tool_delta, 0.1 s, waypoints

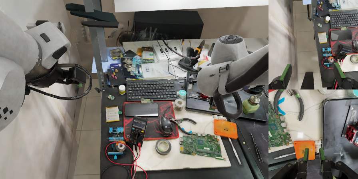R 353 670 468, 15 99 -4, 23 1 97, 27. L -198 393 348, 3 88 48, 100 -3 0, 91. Camera 795, 0 77 64, 100 -1 0

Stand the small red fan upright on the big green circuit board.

R513533495500501499499
